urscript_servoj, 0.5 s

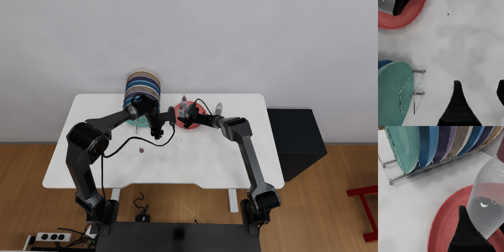R joints 16 157 -99 -63 -45 33, 515 2 42, 44 81 -40, 88 -48 0, 38. L joints -33 109 -79 2 58 47, 330 99 186, 6 -4 -100, -99 -16 -6, 48. Camera -152 -47 1011, 53 1 -85, 0 -100 -1
servoj([0.2850, 2.7455, -1.7343, -1.1043, -0.7889, 0.5773]) # right
rq_move(158) # right
servoj([-0.5715, 1.9057, -1.3823, 0.0385, 1.0175, 0.8249]) # left
rq_move(134) # left

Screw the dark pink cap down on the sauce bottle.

servoj([0.2850, 2.7522, -1.7358, -1.0971, -0.7889, 0.5694]) # right
rq_move(255) # right
servoj([-0.5660, 1.9073, -1.3726, 0.0385, 1.0039, 0.8194]) # left
rq_move(133) # left
